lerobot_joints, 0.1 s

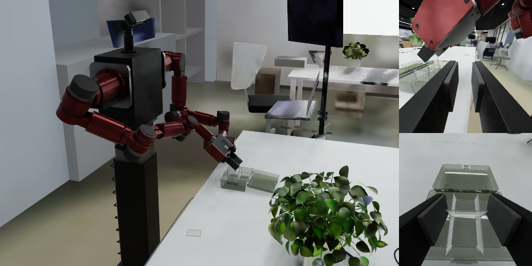R joints 145 -120 -1 41 5 -70 -94, 514 -8 93, 77 1 -63, 4 -100 3, 48. L joints -90 -94 105 -88 -87 64 91, 386 99 96, 18 -98 0, -98 -18 2, 16. Camera 946 -1676 866, -32 88 -34, 94 34 0
{"right_j1.pos": 145.3, "right_j2.pos": -119.7, "right_j3.pos": -0.6, "right_j4.pos": 40.6, "right_j5.pos": 5.3, "right_j6.pos": -70.0, "right_j7.pos": -93.7, "right_grip.pos": 61, "left_j1.pos": -89.5, "left_j2.pos": -93.7, "left_j3.pos": 105.3, "left_j4.pos": -88.1, "left_j5.pos": -87.3, "left_j6.pos": 63.9, "left_j7.pos": 90.6, "left_grip.pos": 21}

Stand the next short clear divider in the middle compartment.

{"right_j1.pos": 145.1, "right_j2.pos": -120.8, "right_j3.pos": -1.9, "right_j4.pos": 38.1, "right_j5.pos": 5.8, "right_j6.pos": -69.5, "right_j7.pos": -94.0, "right_grip.pos": 59, "left_j1.pos": -89.5, "left_j2.pos": -93.7, "left_j3.pos": 105.3, "left_j4.pos": -88.1, "left_j5.pos": -87.3, "left_j6.pos": 63.9, "left_j7.pos": 90.6, "left_grip.pos": 20}
